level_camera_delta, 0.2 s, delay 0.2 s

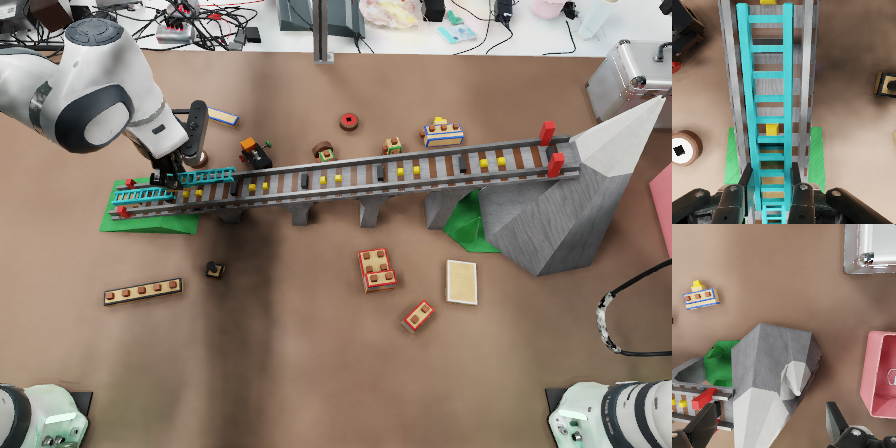R 565 395 569, -4 100 -7, 100 4 -4, 88. L -312 712 459, -1 100 0, -2 0 -100, 31. Camera 847, 2 89 45, 100 -3 0

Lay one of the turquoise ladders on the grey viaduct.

L508526503500500500469
